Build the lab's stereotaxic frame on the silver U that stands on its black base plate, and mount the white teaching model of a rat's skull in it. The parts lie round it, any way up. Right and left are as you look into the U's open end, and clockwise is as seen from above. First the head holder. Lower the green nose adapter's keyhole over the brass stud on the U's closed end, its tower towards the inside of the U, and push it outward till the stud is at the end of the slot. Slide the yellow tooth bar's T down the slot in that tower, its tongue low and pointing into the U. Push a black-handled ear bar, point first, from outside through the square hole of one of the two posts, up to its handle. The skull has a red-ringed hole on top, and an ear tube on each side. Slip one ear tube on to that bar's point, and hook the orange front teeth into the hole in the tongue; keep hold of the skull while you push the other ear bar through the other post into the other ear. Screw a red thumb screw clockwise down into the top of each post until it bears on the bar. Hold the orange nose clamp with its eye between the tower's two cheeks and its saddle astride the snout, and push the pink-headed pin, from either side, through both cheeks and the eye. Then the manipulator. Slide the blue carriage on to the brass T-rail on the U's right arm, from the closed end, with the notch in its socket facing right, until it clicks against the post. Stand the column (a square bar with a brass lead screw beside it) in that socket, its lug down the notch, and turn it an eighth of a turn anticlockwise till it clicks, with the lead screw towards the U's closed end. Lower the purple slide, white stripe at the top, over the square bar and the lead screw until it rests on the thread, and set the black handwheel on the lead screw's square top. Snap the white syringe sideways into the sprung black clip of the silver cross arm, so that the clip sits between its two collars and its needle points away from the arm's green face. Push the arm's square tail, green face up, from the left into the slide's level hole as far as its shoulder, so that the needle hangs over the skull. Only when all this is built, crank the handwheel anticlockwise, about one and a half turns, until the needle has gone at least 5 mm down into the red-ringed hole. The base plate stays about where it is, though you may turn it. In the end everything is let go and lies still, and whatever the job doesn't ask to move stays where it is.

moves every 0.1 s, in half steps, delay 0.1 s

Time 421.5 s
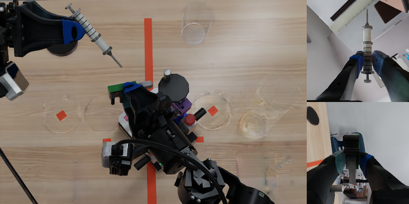C573 R485639302442518580512406531018e563638232 L479607307598518495490574566012e424605254

L509508480517514531490
R502500500500502500490 L511512478517514531490
L511516476517514531490
L511520474517512531490
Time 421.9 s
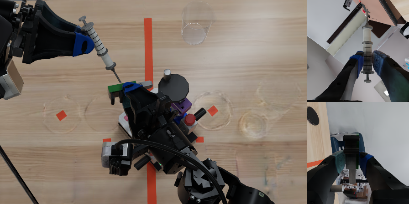C573 R485639302442518580512406531018e563638232 L482610302591540488482564575012e423599255

L511526472517512531490
L511528470515512531490
L513536469515510531490
L513540469515510531490
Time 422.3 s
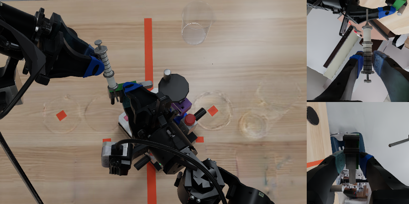C573 R485639302443518580513406531018e563638232 L484617297578562487475550583012e422597254

L509524478507506518490
L507520482505504512490
L505526484507502512490
L507528482505504512490
